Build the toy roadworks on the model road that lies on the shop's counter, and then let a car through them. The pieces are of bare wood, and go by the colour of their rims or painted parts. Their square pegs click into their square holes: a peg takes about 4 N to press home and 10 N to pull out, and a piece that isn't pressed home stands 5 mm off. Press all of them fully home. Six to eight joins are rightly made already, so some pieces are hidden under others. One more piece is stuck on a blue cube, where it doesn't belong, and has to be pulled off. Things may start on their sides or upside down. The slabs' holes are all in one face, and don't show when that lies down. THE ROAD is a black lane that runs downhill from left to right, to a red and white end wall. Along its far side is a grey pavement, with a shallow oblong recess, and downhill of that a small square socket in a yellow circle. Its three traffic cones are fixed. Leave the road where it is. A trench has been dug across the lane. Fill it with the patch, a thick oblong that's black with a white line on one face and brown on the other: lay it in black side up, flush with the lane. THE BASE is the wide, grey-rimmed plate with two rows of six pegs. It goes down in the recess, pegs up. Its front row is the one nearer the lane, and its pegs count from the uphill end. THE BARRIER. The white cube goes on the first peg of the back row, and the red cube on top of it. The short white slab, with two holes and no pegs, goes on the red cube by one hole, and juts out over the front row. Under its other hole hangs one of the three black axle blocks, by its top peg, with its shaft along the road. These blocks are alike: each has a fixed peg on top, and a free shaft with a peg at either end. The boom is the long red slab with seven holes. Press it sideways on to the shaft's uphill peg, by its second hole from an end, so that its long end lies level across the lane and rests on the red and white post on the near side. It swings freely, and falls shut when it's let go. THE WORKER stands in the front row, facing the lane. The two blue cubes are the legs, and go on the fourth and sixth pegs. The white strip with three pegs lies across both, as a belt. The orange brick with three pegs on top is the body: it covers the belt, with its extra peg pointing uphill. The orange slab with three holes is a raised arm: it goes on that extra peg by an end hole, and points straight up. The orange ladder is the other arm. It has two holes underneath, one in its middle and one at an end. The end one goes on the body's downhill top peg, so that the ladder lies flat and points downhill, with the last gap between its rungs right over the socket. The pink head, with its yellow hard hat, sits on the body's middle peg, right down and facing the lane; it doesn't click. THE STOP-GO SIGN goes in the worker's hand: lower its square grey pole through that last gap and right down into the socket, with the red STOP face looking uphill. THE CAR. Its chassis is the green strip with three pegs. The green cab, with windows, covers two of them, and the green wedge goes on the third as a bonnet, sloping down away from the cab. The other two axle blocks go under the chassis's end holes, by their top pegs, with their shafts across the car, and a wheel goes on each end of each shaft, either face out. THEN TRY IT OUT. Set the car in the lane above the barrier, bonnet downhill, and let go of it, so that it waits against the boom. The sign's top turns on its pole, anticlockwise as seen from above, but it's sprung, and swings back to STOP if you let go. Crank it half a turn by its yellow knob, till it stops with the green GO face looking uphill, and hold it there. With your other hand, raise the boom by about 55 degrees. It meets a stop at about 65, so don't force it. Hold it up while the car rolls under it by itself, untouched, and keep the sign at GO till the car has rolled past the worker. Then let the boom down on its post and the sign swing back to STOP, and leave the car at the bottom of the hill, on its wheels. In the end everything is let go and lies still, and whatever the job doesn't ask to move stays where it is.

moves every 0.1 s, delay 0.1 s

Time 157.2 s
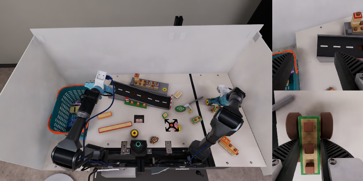C557 R631740374500596527600500500031 L447691384501565576597519482068

L495499474492495493500
L496499475493495493500
L497498478494496494500
L498498484495497496500
L498497487496498497500
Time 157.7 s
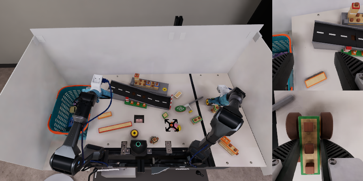C557 R631740374500596527600500500031 L446692374503573568599508487068

L498496489497498497500
L498496489498498498500
L498496489498498498500
L498496489498498498500
L498497489497498498500
